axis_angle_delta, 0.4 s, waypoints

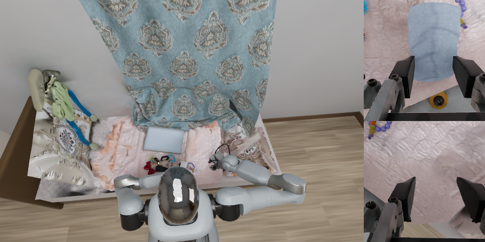R 337 -266 107, 27 21 -94, 61 -79 0, 51. L 303 -46 84, 31 -13 -94, -41 -91 -1, 44. Camera -99 -12 1493, 53 -3 -85, -8 -100 -1

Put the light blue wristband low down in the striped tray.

right position: 0.0 0.0 0.0; rotation: -0.67 0.05 0.74 0.1; gripper: 5.0
left position: 11.6 7.9 0.2; rotation: -0.03 0.02 -1.00 16.8; gripper: 3.0
